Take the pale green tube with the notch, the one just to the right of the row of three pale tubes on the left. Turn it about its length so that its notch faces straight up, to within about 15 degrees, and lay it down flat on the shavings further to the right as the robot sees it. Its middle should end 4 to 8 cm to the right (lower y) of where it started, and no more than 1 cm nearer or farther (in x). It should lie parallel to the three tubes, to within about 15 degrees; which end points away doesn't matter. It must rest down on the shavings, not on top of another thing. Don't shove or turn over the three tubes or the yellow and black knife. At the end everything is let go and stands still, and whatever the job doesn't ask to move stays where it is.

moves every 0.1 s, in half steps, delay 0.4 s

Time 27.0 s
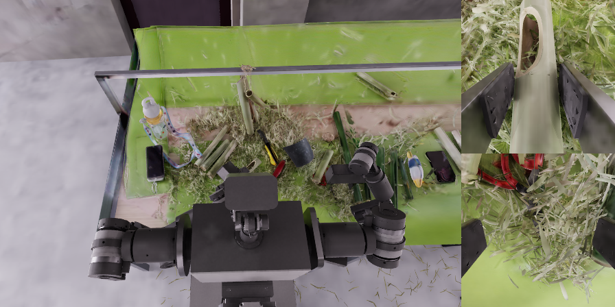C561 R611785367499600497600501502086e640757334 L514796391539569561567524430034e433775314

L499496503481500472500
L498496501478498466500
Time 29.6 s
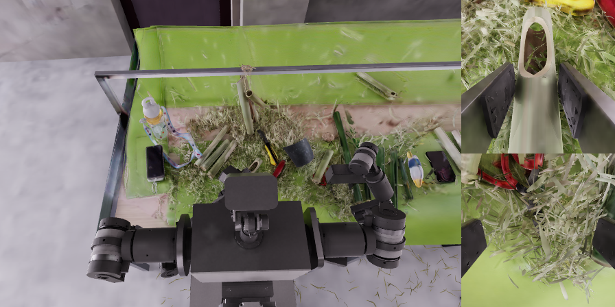C561 R611785367499600497600501502086e640757334 L518795390541563567578514439034e436776307

L500498500500500500519
L502486499500500500505
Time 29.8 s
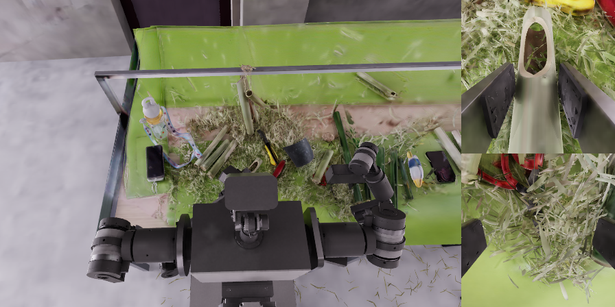C561 R611785367499600497600501502086e640757334 L518795390541563567578514439034e436776307

L502474496
L501454495481500499500
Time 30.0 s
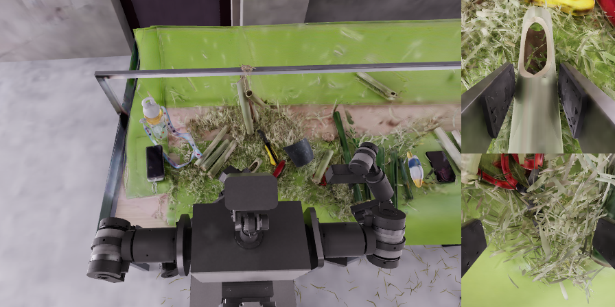C561 R611785367499600497600501502086e640757334 L518795390541563567578514439047e436776307

L500438493465498500500
L493430495462500499500
